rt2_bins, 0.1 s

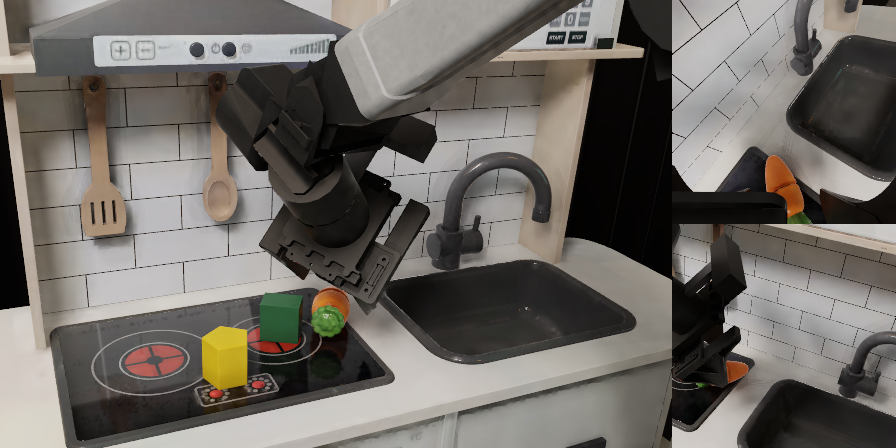R 446 77 46, 56 -52 -64, -79 -57 -22, 72. Camera -121 339 358, 85 -39 -37, -40 -92 4

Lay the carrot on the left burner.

0 128 129 124 129 127 128 9
